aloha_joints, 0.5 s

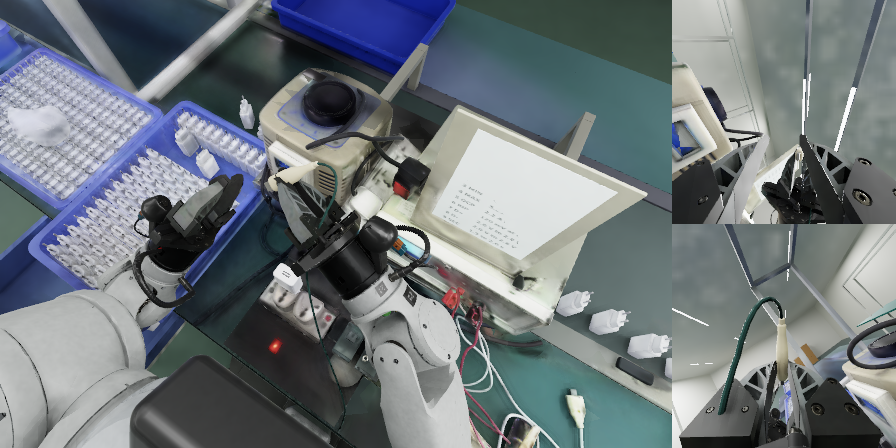R joints -88 -72 50 -128 60 20 16, 283 167 389, 25 90 37, 83 0 -56, 14. L joints 144 -83 -117 -128 -94 25 -55, 264 251 338, 76 -33 56, -61 -7 79, 43. Camera 120 -14 763, 36 23 -91, 54 -84 0
[2.521, -1.454, -2.034, -2.241, -1.646, 0.435, -0.957, 0.52, -1.542, -1.265, 0.878, -2.235, 1.045, 0.353, 0.271, 0.16]

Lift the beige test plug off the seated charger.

[2.521, -1.454, -2.034, -2.241, -1.646, 0.435, -0.957, 0.53, -1.564, -1.325, 0.846, -2.182, 1.313, 0.244, 0.080, 0.00]
